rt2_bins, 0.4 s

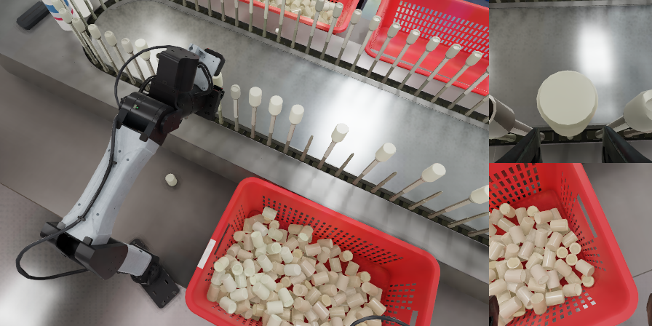R 274 -279 307, 50 1 -87, -1 -100 -2, 98. L 402 376 331, 72 24 -65, 32 -95 0, 42. Camera 157 14 937, 27 27 -92, 72 -69 0

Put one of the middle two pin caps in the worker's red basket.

0 128 128 128 128 128 128 0 111 90 125 133 115 121 144
